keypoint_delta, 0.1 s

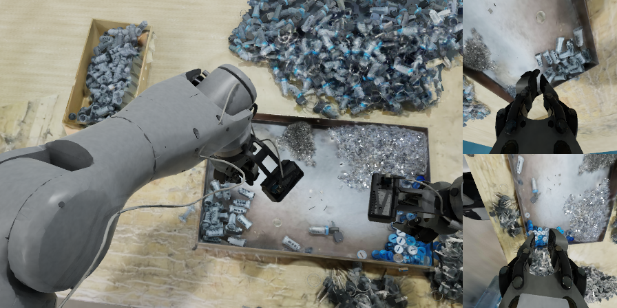R 284 757 173, -33 94 7, 21 0 98, 26. L 14 819 263, 15 98 -13, -66 0 -75, 0. Camera 890, 0 94 35, 100 0 0

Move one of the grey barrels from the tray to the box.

R500500500499500496501500504 L501501499499500500499500500
